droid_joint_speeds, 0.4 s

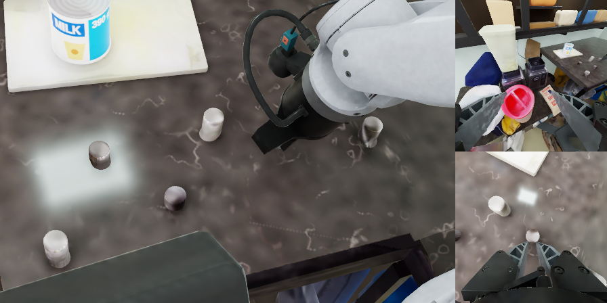R joints -134 21 103 -113 110 37 -18, 381 -321 21, 28 4 -96, 30 -95 5, 13. L joints -2 54 5 -128 -62 25 -45, 255 393 204, 75 -33 -58, -40 -91 0, 83. Camera -3 6 692, 47 -32 -82, -38 -92 13

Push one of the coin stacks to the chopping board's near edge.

[-0.22, 0.24, 0.17, 0.19, -0.06, -0.07, 0.22, 0.86, 0.00, 0.00, 0.00, 0.00, 0.00, 0.00, 0.00, 0.00]
